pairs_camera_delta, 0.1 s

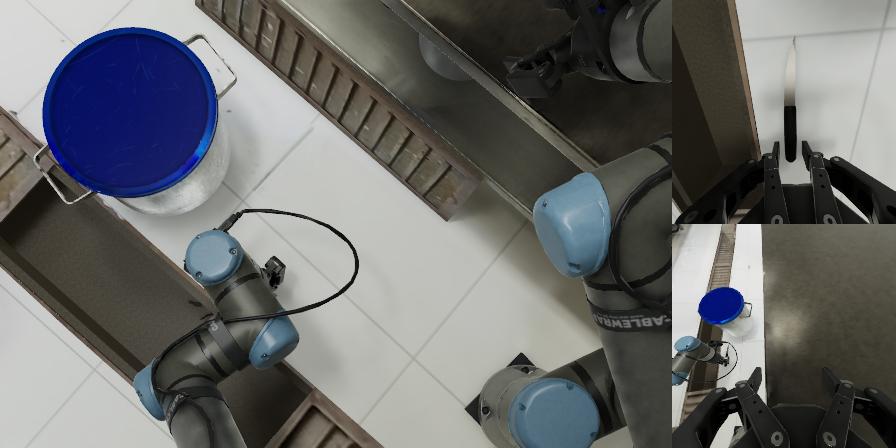R 221 -203 910, -31 -22 92, 73 -68 8, 87. L -125 131 1416, 13 26 96, 67 -73 11, 37. Camera 1436, 0 -15 -99

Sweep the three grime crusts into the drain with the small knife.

R: position x=+0 y=+0 z=+0 | L: rotation rx=+0.0 ry=+0.0 rz=+0.0 grip=+3
